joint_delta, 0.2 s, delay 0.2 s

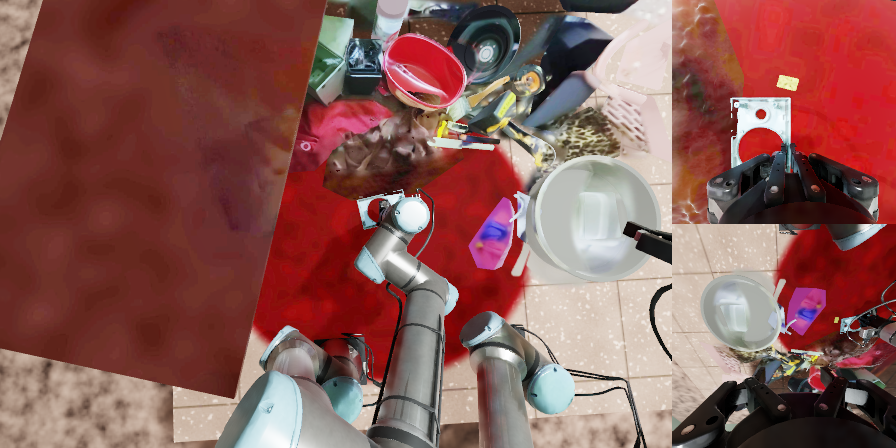R joints 45 -127 111 -95 -71 -41, 372 -310 412, 47 0 -88, 0 100 0, 87. L joints 51 -79 129 -141 -90 -139, 421 81 13, 0 0 -100, -98 -18 0, 8. Camera 373 246 896, 6 -2 -100, -5 -100 1

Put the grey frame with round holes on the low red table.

L506463487550500506492
